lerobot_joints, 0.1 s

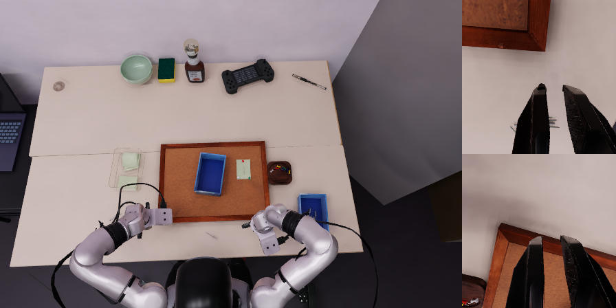R joints -117 -72 120 -23 -28 -46 41, 204 -149 79, 0 -1 -100, -34 94 -1, 15. L joints -106 78 -118 -23 -42 42 -42, 230 215 59, -1 1 -100, -100 -10 0, 13. Camera 67 -46 1130, 35 -2 -94, -3 -100 1
{"right_j1.pos": -116.9, "right_j2.pos": -71.9, "right_j3.pos": 119.7, "right_j4.pos": -22.8, "right_j5.pos": -27.6, "right_j6.pos": -46.3, "right_j7.pos": 41.3, "right_grip.pos": 18, "left_j1.pos": -106.1, "left_j2.pos": 78.3, "left_j3.pos": -117.8, "left_j4.pos": -22.9, "left_j5.pos": -41.9, "left_j6.pos": 41.9, "left_j7.pos": -41.8, "left_grip.pos": 16}

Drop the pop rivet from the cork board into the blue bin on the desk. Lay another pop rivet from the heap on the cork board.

{"right_j1.pos": -115.9, "right_j2.pos": -61.7, "right_j3.pos": 117.0, "right_j4.pos": -24.7, "right_j5.pos": -25.0, "right_j6.pos": -40.4, "right_j7.pos": 43.1, "right_grip.pos": 19, "left_j1.pos": -104.4, "left_j2.pos": 82.8, "left_j3.pos": -120.2, "left_j4.pos": -13.7, "left_j5.pos": -37.9, "left_j6.pos": 33.4, "left_j7.pos": -47.2, "left_grip.pos": 16}
